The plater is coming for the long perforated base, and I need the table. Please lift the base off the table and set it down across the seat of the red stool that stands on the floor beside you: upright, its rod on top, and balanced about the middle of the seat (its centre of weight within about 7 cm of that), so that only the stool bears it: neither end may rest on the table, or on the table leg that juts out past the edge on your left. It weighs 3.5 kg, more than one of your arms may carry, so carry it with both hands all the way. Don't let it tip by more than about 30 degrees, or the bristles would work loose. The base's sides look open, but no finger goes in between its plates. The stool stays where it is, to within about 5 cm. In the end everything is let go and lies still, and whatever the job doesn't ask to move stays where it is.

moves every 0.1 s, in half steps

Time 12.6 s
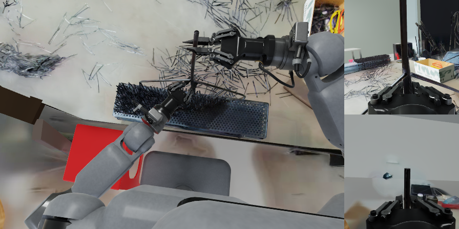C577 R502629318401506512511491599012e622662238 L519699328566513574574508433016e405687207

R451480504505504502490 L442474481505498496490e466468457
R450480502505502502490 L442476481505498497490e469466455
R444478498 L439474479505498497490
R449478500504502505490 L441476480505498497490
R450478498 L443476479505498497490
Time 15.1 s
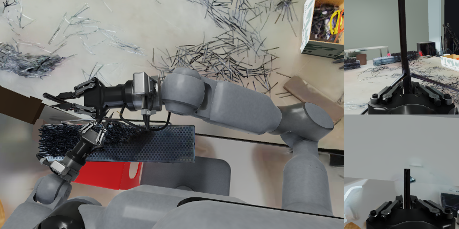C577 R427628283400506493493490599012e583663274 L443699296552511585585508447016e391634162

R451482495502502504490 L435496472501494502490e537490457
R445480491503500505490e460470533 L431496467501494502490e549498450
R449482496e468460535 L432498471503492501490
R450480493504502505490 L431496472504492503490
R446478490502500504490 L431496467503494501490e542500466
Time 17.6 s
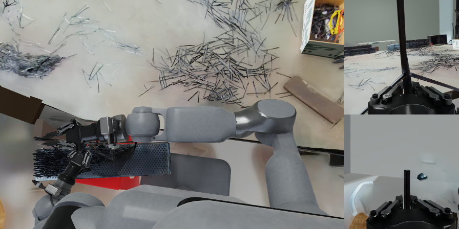C577 R401666266401506485484490598012e567666276 L416737281544512589589509455016e424671158

R501490529503506505490 L479506497
R501494520502504504490 L484508494e512508501
R501500515 L487510491497498499490e513508500
R500498513 L487508491
R498502510500502500490 L490508489
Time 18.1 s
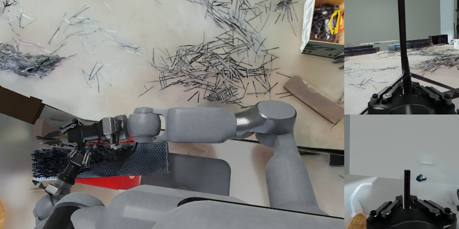C577 R402667267401505485485490598012e567667276 L415738281544511589589510455016e426673159

R499504507 L493510490
R498508505e498510492 L493512490496498500490
R498508505e498510492 L493512490
R498510501501500497490 L495512489
R498514496 L497514488495500498490
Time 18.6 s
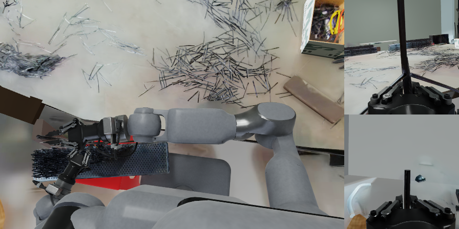C577 R402667268401504486486490599012e567668275 L415739281543512589589510456016e427673159

R499518494500498496490 L496516487495500498490
R499518494 L496516487495500498490e506502499
R500518496 L496516487495500498490e506502499
R500518496 L496516487495500498490
R500518496 L496516487495500498490
R500518496 L496516487495500498490
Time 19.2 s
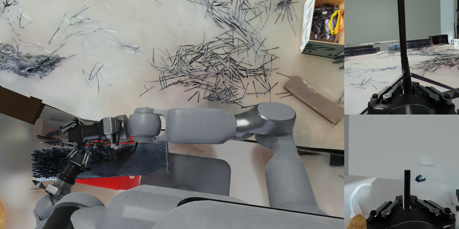C577 R402667268401504486486490599012e567668275 L415739281544511589589510455016e427674159

R500518496 L497516488495500498490
R500518496 L497514488495500498490
R500518496 L497514488495498498490
R500518496 L497514488
R500518496500498496524 L497514488496500500514
R499518494500498496524 L497514488496500500506
R499514494501498497519 L497514488
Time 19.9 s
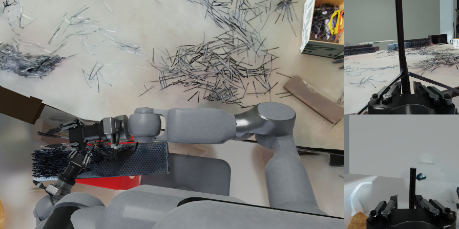C577 R402669267401506486485491598032e567668275 L415740280544512589589509455023e427674159

R498506496502498499505 L495510494
L496506495
L498504496
hold
R500500500500500500522 L498510501498500501505
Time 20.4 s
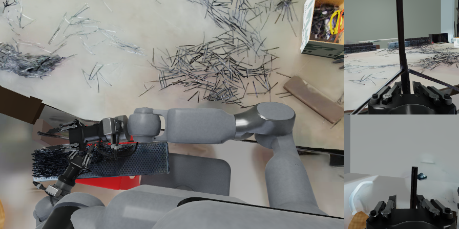C577 R402670267401506485484490598039e567668275 L415741279544513589589508455022e427674159

R500500500500500500522 L499518503500500500505
R506498504500500500537 L497522499500500500514
R512498505500500500526 L496522495500500500512
R531496509500502500524 L485510478500500500512
R547492510500502500513 L478500464502500499506
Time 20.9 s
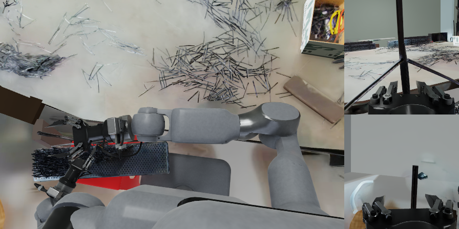C577 R406670267401507485484490598083e571668274 L413745276544513589589508455039e426674160

R562486512500500500507 L467494447e502488486
R566482512e564502480 L461488439e502482481
R545484511e544506481 L469490459
R536482505 L472484469498498501530
R538478504 L469474473500500500530
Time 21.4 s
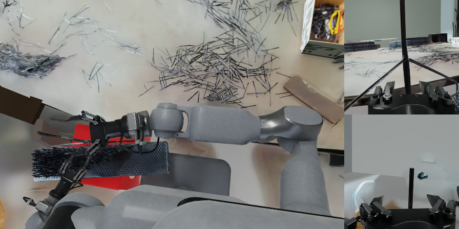C577 R419667269401507484484490598087e583667271 L406741265544513589589507455059e425670157

R536478509 L467474474499500503519
R523482507 L476484483
R522474505 L476468483500500500518
R528464507 L470450484500500500518
R518472505 L479464488501500502512
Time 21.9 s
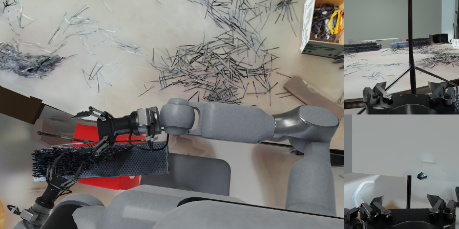C577 R425661270401507484484490598087e590664271 L399734260543514589589507456086e423665154

R505490502e505504493 L494486496
Re501508493
hold
R501496502
hold
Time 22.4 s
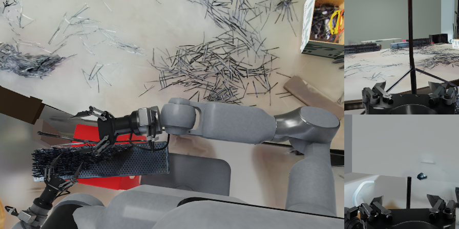C577 R426660270401507484484490598087e590664270 L399733260543514589589508455087e423664153

hold
hold
hold
hold
hold
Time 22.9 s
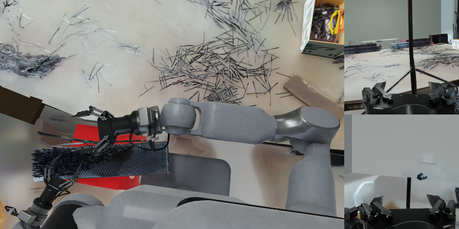C577 R426660270401507484484490598087e590664270 L399733260543514589589508455087e423664153

hold
hold
hold
hold
hold
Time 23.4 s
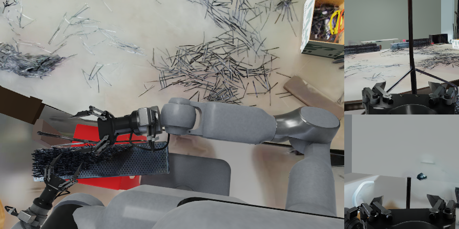C577 R426660270401507485484490598087e590664270 L399733260543514589589508455087e423664153

hold
hold
hold
hold
hold
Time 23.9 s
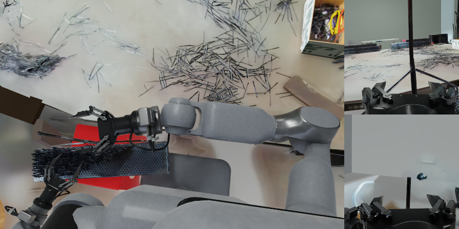C577 R426660270401507485484490598087e590664270 L399733260543514589589508455087e423664153

done
